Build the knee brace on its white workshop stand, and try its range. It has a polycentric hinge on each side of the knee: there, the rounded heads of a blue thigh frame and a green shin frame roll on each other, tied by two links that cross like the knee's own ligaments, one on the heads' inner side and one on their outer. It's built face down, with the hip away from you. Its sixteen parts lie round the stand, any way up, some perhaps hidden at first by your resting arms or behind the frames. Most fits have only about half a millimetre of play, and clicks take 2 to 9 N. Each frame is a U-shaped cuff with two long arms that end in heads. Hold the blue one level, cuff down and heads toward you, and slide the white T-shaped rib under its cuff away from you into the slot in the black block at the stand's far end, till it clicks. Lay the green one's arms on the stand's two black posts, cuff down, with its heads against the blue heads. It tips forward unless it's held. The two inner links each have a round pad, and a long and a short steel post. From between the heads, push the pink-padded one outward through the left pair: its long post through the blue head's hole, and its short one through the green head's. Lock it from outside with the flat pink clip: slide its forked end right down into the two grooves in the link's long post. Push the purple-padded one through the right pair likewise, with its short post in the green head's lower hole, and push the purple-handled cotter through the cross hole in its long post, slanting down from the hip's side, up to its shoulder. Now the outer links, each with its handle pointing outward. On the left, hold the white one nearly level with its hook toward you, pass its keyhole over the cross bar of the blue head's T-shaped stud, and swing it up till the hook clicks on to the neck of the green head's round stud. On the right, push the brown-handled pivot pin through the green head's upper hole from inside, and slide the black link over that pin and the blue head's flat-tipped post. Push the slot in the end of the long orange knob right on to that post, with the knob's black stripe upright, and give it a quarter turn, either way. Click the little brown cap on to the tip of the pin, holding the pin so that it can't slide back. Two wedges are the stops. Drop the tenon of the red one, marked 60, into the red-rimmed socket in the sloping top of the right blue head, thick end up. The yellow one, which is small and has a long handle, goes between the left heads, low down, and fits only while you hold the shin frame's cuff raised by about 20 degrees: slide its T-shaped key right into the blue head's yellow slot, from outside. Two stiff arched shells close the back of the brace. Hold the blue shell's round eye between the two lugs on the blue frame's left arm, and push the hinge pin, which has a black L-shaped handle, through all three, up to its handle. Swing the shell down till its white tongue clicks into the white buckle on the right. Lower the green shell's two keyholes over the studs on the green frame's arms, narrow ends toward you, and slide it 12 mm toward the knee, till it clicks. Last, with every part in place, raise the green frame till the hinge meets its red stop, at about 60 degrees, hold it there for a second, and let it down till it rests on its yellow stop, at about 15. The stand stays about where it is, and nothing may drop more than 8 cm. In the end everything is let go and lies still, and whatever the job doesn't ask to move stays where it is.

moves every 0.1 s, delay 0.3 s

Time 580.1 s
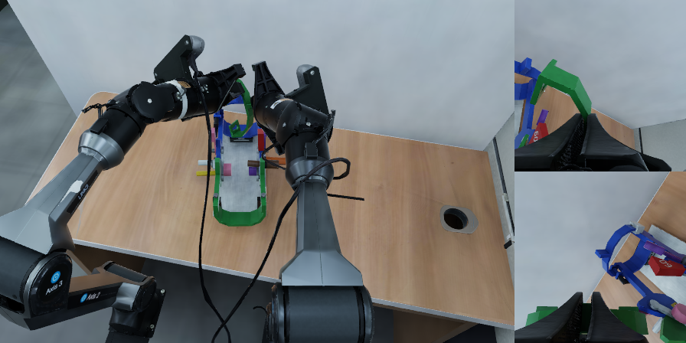C556 R500637381475557578527582449009 L491630383561546565565424492005

L501501499
L501501499
L501501499
L501501499
L502501499
L502501499
L501501499
L501501499
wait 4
L501501499499501500514
L501501499499501500511
L500500500500500500507
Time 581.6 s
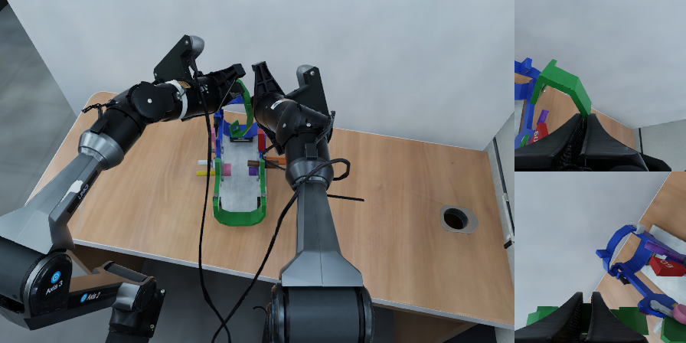C556 R500637381474557578527582450009 L491630383561546565565424492005

L498497504
L497497505
L497497505501498499500
L497497505
L497498504
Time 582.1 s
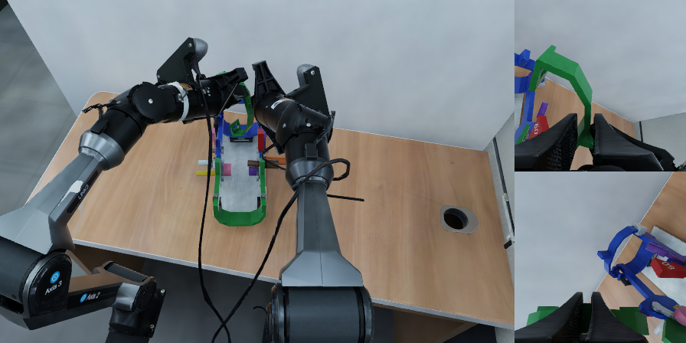C556 R500637381475556579527582450009 L492631381562547562565425492015

L498498503
L498497502
L499498501
hold
hold
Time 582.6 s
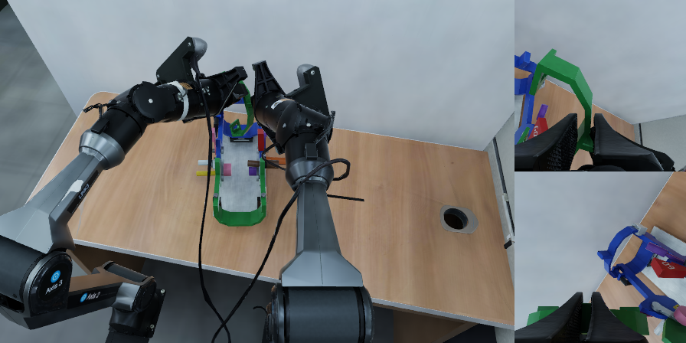C556 R500637381475556579527582450009 L491631382562547563565424492015

hold
hold
L495497497500499500540
L491494493500499500540
L488491488500499500540
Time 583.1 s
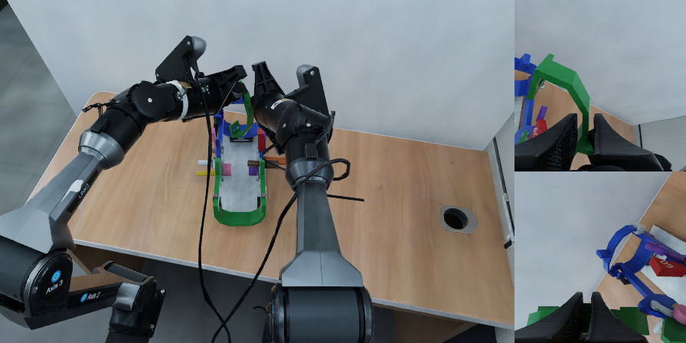C556 R500637381475556579527582450009 L491630382562547563565424492015

L487489482500500500540
L485489476499501500530
L483489473499501500513
R495501497498496496492 L481490466
R489502493497492492492 L481491460
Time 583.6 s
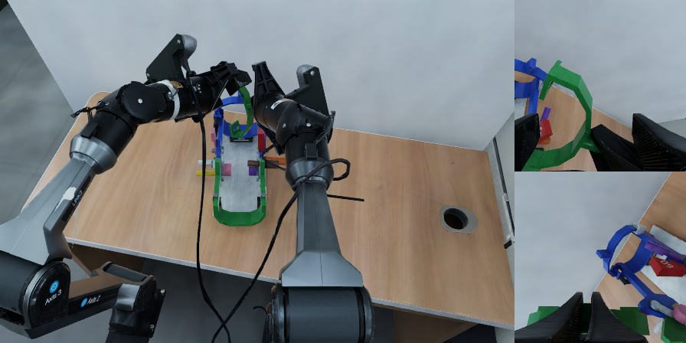C556 R500637381475556579527582450009 L487627380561546565565424493083

R486503490496490490492 L482493458498503501500
R486506489496490489492 L490497454496502499500
R488506488496490489492 L499500451494502497500
R489506488496490489492 L504501449492501496500
R490506488497490488492 L502504449491500495500
